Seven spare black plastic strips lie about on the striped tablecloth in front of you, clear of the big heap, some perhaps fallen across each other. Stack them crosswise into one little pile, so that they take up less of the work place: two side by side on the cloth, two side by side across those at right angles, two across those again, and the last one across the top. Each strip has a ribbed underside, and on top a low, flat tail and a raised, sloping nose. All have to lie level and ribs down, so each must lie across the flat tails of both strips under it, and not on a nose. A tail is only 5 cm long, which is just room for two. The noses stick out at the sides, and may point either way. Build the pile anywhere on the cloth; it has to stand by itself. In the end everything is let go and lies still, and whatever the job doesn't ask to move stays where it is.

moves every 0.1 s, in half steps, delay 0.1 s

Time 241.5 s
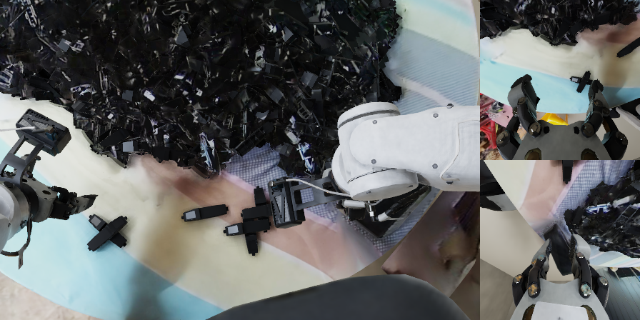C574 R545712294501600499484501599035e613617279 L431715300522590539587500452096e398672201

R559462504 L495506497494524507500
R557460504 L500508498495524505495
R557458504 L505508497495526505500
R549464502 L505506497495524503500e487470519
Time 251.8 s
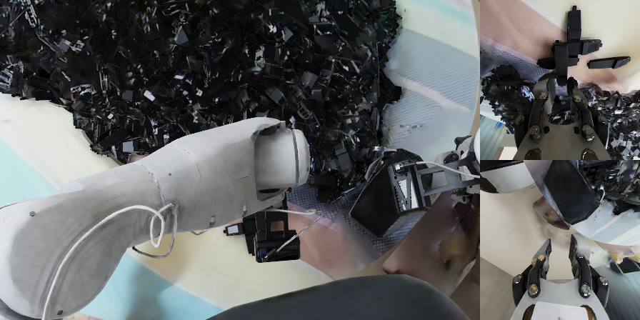C574 R580699296500600499484501599035e635610248 L508733298500600500401500488017e455623263

L506500500498492500490e513492499
hold
hold
hold
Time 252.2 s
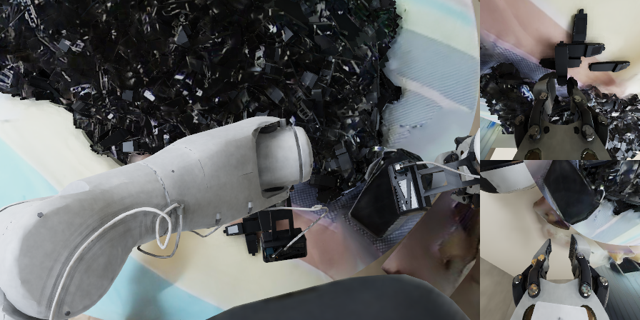C574 R580699296500600499484501599035e635610248 L509733298500600500401500484017e456623263

hold
L498506500
L496510501
L494514500502498500490
L496510501
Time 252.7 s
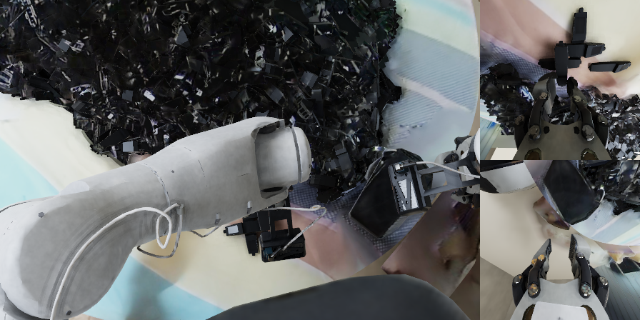C574 R580699296500600499484501599035e635610248 L508734299500600501401500484017e456623263

L497512495e513494499
L499514496e516494500
L495510503
L498506501
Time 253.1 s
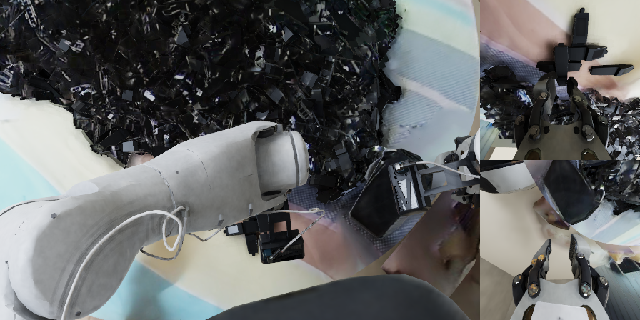C574 R580699296500600499484501599035e635610248 L508736299500600501401500484017e458623263

hold
hold
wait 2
L500500498498500500514
L500500500498500500513
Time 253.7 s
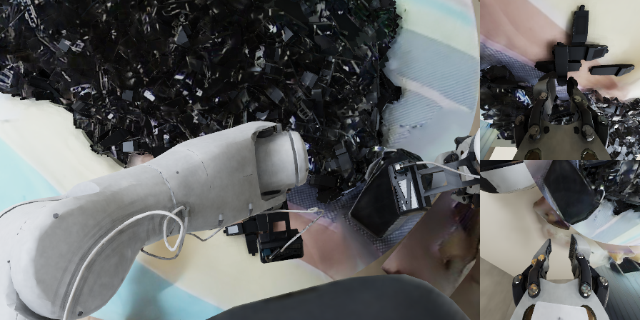C574 R580699296500600499484501599035e635610248 L508737298500600500401500484019e458623263

L500500502500500500511
hold
hold
hold
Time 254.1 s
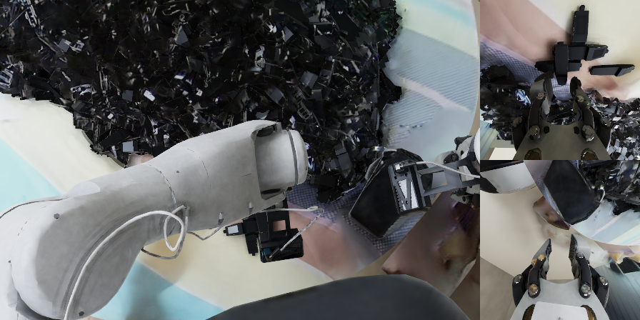C574 R580699296500600499484501599035e635610248 L508737299500600500401500484029e458623263

hold
L500486498
L500472498
L496476501500490498500
L489490501500480500500
L480500497500470500505e484494498
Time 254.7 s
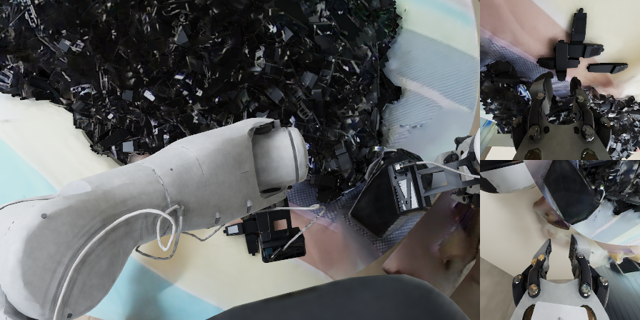C574 R580699296500600499484501599035e635610248 L507733299500600500403500477029e455621263

L477500492500464498500e482490498
L460498494501464502505
L455498491500462502500
L456500487498462500500
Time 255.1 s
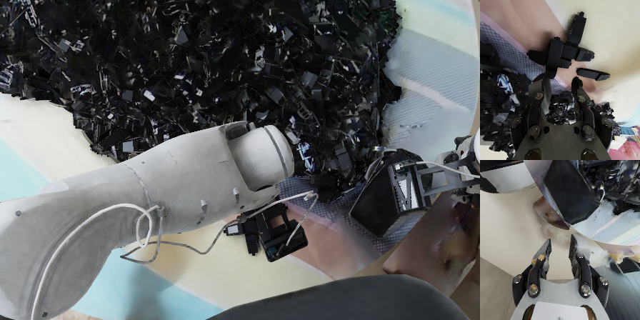C574 R580699296500600499484501599035e635610248 L500733297500600501413500450035e451619262

L454500486498464500500e483470494
L457504489500464498500e494464492
L450504496503464503500
L455508491500462502500
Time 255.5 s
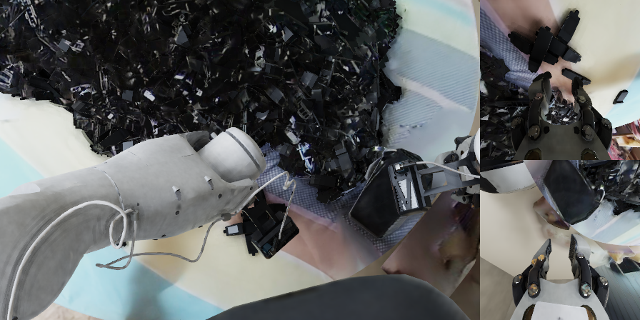C574 R580699296500600499484501599035e635610248 L492734294500600500430501428036e446616261

L463508493500462502500
L468508494500462500500
L472506495500464500500
L482504498500480500500
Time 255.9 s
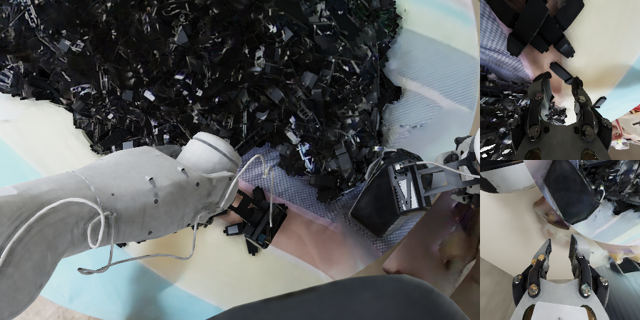C574 R580699296500600499484501599035e635610248 L485736293500600500453500412036e442615260

L488502497500478500500
L486502497500468500500
L488502499500480500500
L488502497500478500500
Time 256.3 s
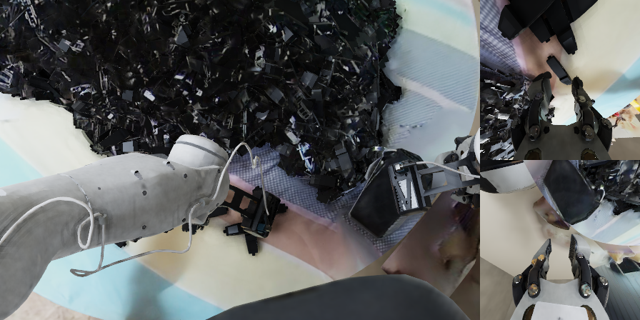C574 R580699296500600499484501599035e635610248 L483736292500600500468500405036e440615260

L488502497500466500500
L486502497500462500500
L488500497500462500500
L492500498500462500500
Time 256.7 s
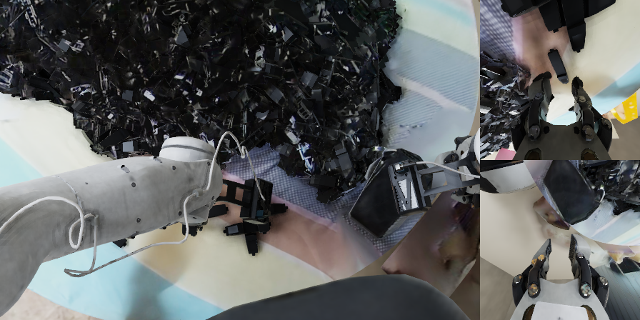C574 R580699296500600499484501599035e635610248 L481737292500600500495500400036e438616259

L496500499500462500500
L497500497498470500500e480514497
L498500500500476498500e478514497
L502500500500486498500
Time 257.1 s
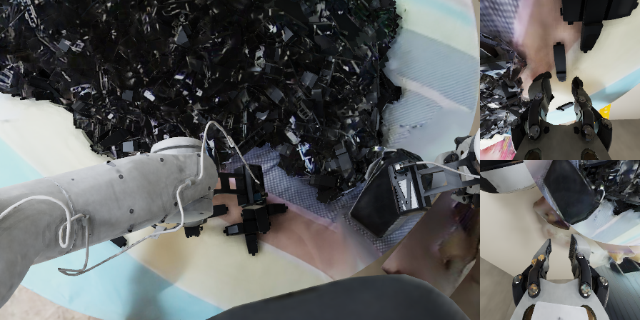C574 R580699296500600499484501599035e635610248 L480737292500600500518500402036e435617259

hold
hold
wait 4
L498508500
L494518499
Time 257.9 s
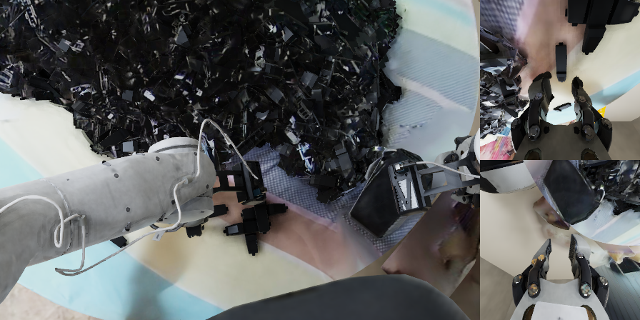C574 R580699296500600499484501599035e635610248 L480737291500600500519500402036e434618259

L494520499500500500495
L496518499500500500495
L498512501500500500492
L498508501500500500494
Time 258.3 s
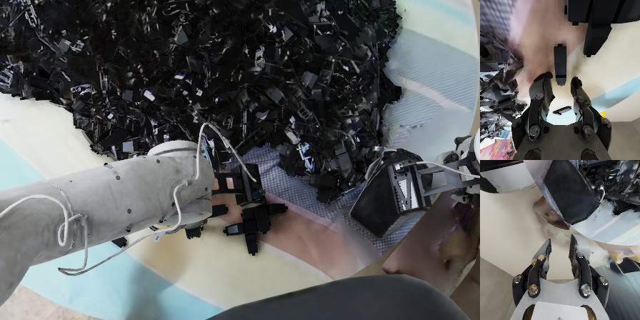C574 R580699296500600499484501599035e635610248 L479740291500600500519499402030e434620259

L498502501500500500471
L498502500500500500473
L498500500502500500483
L498500500502500500483
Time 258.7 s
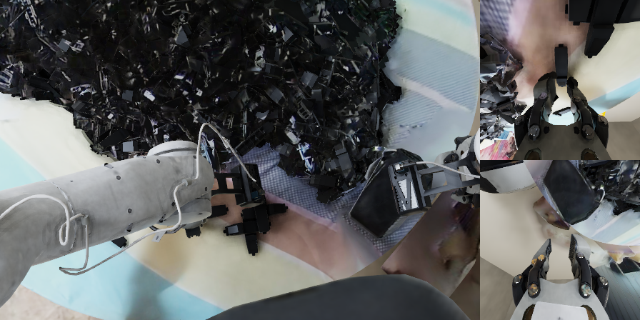C574 R580699296500600499484501599035e635610248 L479741291500600500519500402018e434620259

L498500500500500500483
L498462501
L498422501
L505426505502492500490
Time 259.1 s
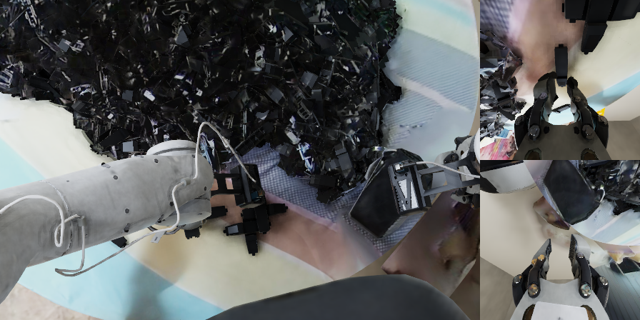C574 R580699296500600499484501599035e635610248 L479734291500600499520499402018e433617258

L508452500502482500490e482482489
L516470494502472500490e485498494
L525476490500466498490
L535488484500466498490
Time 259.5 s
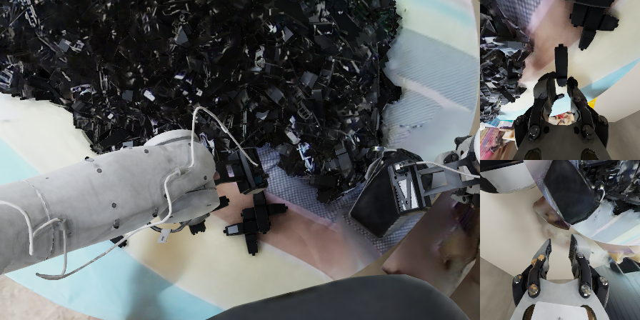C574 R580699296500600499484501599035e635610248 L482726290500600500539500408018e431613257

L537496484500464500490
L543500478498466500490
L544500480500466500490
L544500480500466500490
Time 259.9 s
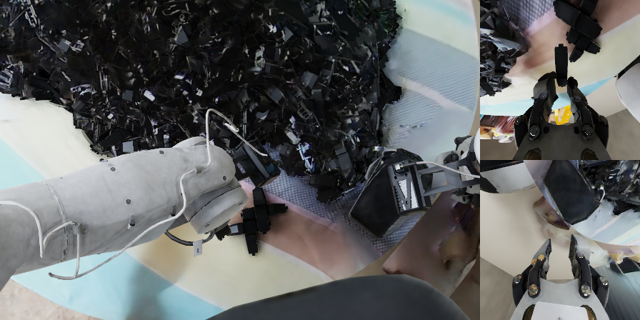C574 R580699296500600499484501599035e635610248 L490725287500600500563500422018e433615258

L542500480500466500490e504530507
L537500483500464498490e500532506
L535502482499464498490
L528500486500466500490
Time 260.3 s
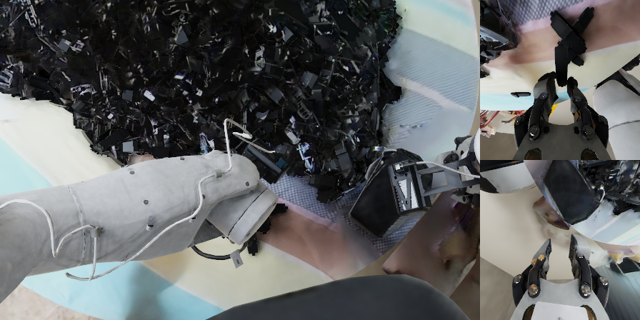C574 R580699296500600499484501599035e635610248 L498725283500600500581500442018e435620260

L525500490500466498490
L521510491500464498490
L517520490500464500490
L514522493498468500490
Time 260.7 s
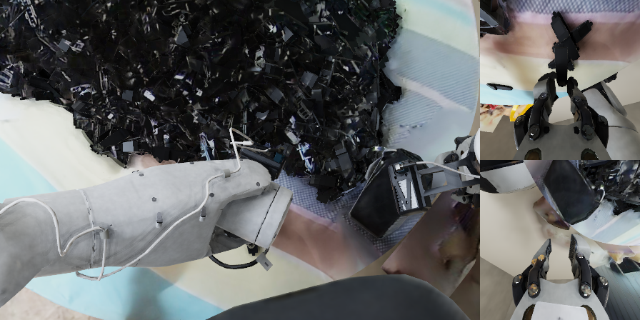C574 R580699296500600499484501599035e635610248 L502727281500600500594500466018e436626260

L512520495498474500490
L507518498500478500490
L505510497500488498490
L505508497500484498490e504502501
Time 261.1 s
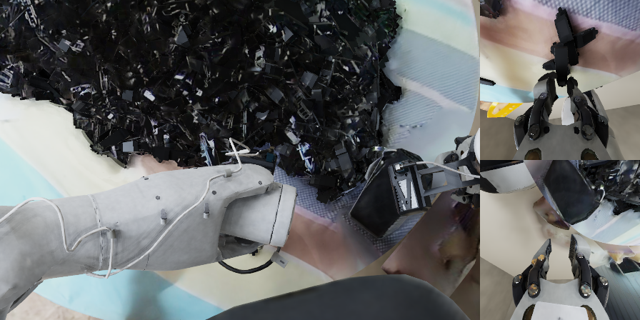C574 R580699296500600499484501599035e635610248 L504730280500600500598500480018e436631261

L504510499500474500490e517484504
L502510500501478502490
L497506505503474503490
L500504500501466502490
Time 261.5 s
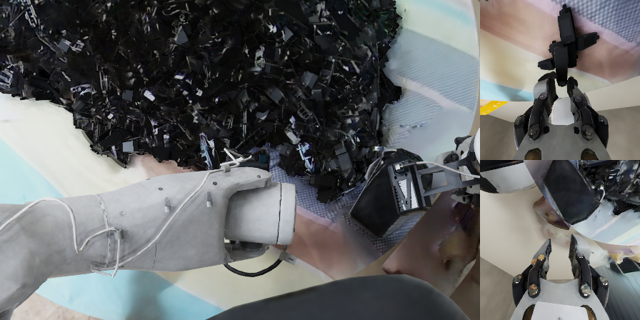C574 R580699296500600499484501599035e635610248 L506732279502600499600498500018e438630261

L497502505503472505490e524468504
L497502505501480502490
L494500507502490500490
L495500503e504492501
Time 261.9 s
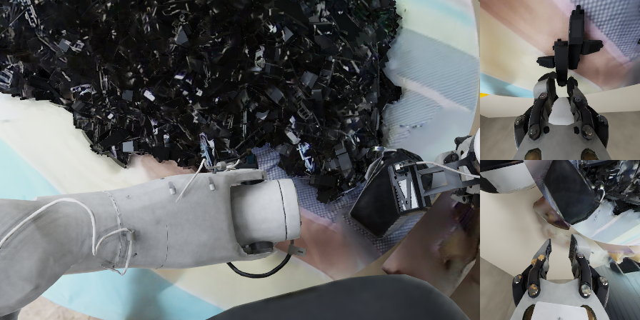C574 R580699296500600499484501599035e635610248 L506733280501600500599499516018e441626262

Le508490502
hold
hold
hold
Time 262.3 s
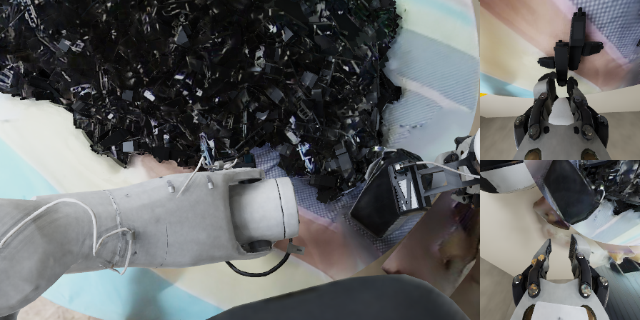C574 R580699296500600499484501599035e635610248 L505732280501600500599499516018e442625262

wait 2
L500508500
L500512500
L500516502e524484502
L499510504e530472503
L494508509
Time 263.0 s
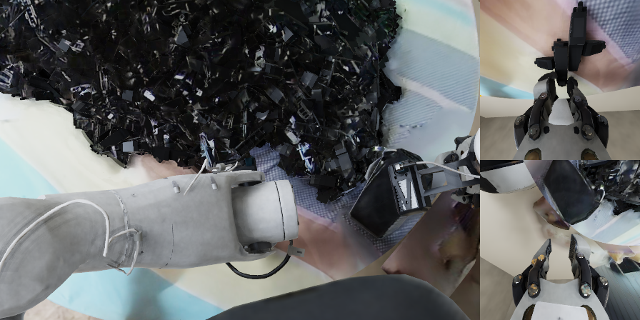C574 R580699296500600499484501599035e635610248 L506735279501600499599499516018e444624262

L496510507
L500510502e527482501
L500508500e533472500
L494502507
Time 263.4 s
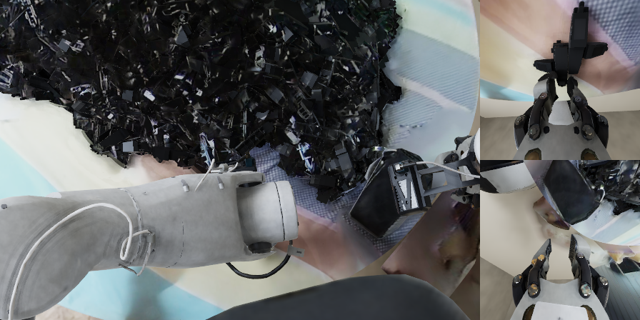C574 R580699296500600499484501599035e635610248 L506737279501600499599499516018e448621262

L494500507
L497500503
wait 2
L499498504
L499498504
L499500504500498500514e515488500
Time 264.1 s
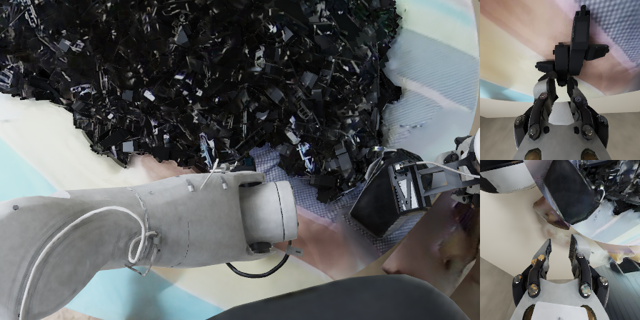C574 R580699296500600499484501599035e635610248 L505737280501600500599499516018e450619262

L500500502500498500513e515488500
L497500503501500502511
hold
hold
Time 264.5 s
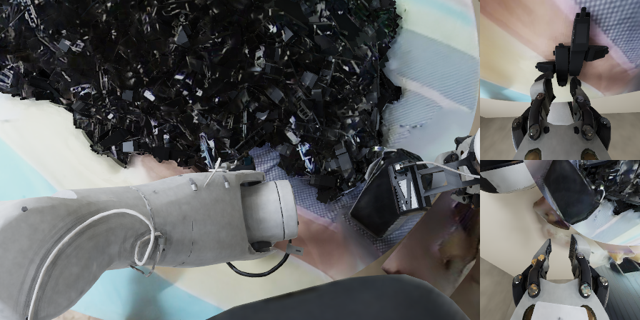C574 R580699296500600499484501599035e635610248 L505737280500600500599500516030e452617262

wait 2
L500486502
L500472500
L498478501500510500500
L491492502500520500500e514472493
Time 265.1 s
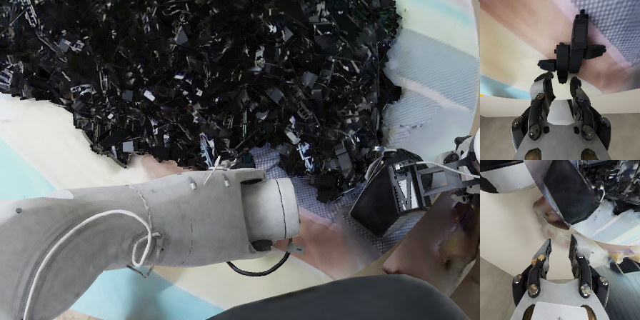C574 R580699296500600499484501599035e635610248 L505733280500600500599500514030e452614261

L477498502500530500500e510470492
L464498503500536500500
L454500503500536500506
L447500505500536502506
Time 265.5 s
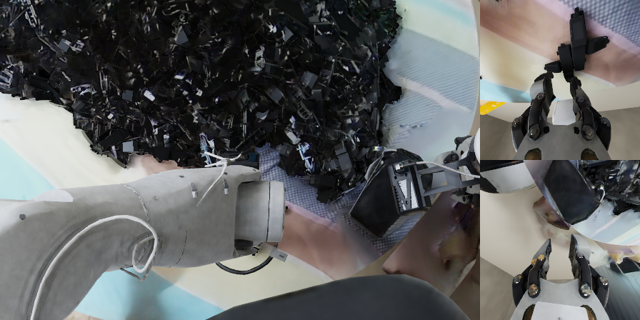C574 R580699296500600499484501599035e635610248 L499733281501600500599499488032e452609260

L443498504500536502500
L441498506500536502500e469488492
L439500505500534502500e465490493
L444500502498534500500
